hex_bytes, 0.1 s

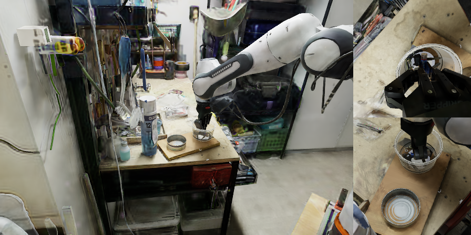R 130 516 886, 0 100 -1, -57 0 -82, 14. Camera 561, 0 44 90, 100 -1 0

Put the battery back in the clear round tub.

8088027F8800800800FF5
